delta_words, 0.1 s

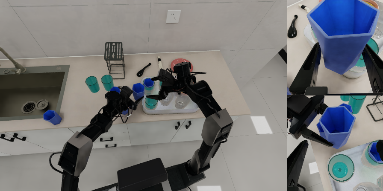R 51 611 418, -86 46 24, 26 -1 97, 99. L -15 686 426, 67 25 70, 72 0 -69, 61. Camera 869, 2 85 52, 100 -2 0

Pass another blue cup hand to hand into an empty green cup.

R left 3 up 3 near 6 ccw 1 open 1 L right 10 up 4 near 3 tipaway 1 cw 1 close 41
